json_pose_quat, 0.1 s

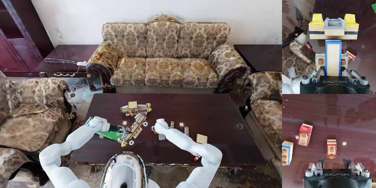R 626 -145 100, 50 8 -86, -15 99 0, 50. L 534 76 191, 8 -88 -47, 79 34 -50, 31. Camera -81 -59 1262, 70 4 -71, 3 -100 -3
{"right": {"position": [0.626, -0.145, 0.100], "rotation": [0.260, -0.071, 0.963, 0.022], "gripper": 0.050}, "left": {"position": [0.534, 0.076, 0.191], "rotation": [0.260, 0.361, 0.777, -0.445], "gripper": 0.031}}

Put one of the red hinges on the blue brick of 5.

{"right": {"position": [0.641, -0.147, 0.078], "rotation": [0.261, -0.069, 0.963, 0.018]}, "left": {"position": [0.535, 0.078, 0.191], "rotation": [0.261, 0.360, 0.778, -0.444], "gripper": 0.000}}
